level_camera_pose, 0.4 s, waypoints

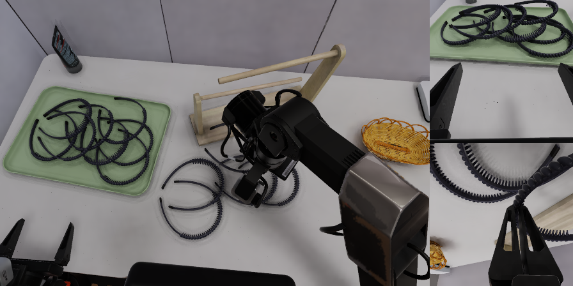R 113 575 241, 10 97 23, -82 -5 57, 4. L -332 562 97, 7 13 99, 100 0 -7, 94. Camera 657, 0 89 45, 100 0 0
R528644310510597523418495557004 L417640274507513599600500493094

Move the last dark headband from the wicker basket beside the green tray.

R508653305510597523403504523000
